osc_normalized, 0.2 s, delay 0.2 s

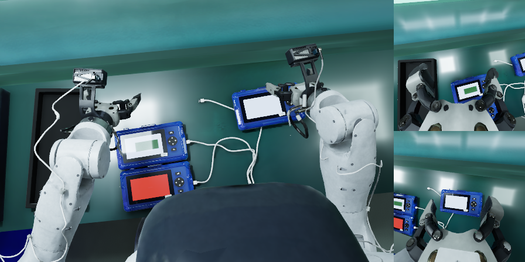R 447 -249 177, 63 23 -74, 18 -97 -15, 109. L 445 201 195, 72 -15 -68, -15 -99 6, 118. Camera 190 13 1036, 17 -2 -99, -10 -100 0

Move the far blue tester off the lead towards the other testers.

[-0.040, -0.109, -0.194, 0.140, 0.332, 0.053, -0.27, -0.034, -0.360, -0.096, -0.122, 0.203, 0.019, -0.58]
